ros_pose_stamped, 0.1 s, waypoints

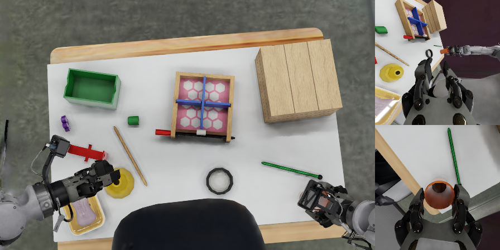R 182 -340 63, 27 42 -87, 83 -55 0, 68. L 278 155 230, 32 -88 -35, -28 -44 85, 25. Camera 186 -9 1345, 17 -1 -99, -8 -100 0
right_pose: {position: {x: 0.1817, y: -0.3398, z: 0.0632}, orientation: {x: -0.852, y: -0.456, z: -0.227, w: 0.123}}
right_gripper: {position: 0.0679}
left_pose: {position: {x: 0.2776, y: 0.1546, z: 0.2302}, orientation: {x: 0.822, y: -0.033, z: 0.214, w: 0.526}}
left_gripper: {position: 0.0247}

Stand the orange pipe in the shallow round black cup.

right_pose: {position: {x: 0.1850, y: -0.3397, z: 0.0638}, orientation: {x: -0.854, y: -0.450, z: -0.231, w: 0.119}}
right_gripper: {position: 0.0446}
left_pose: {position: {x: 0.2776, y: 0.1544, z: 0.2303}, orientation: {x: 0.821, y: -0.032, z: 0.214, w: 0.528}}
left_gripper: {position: 0.0245}
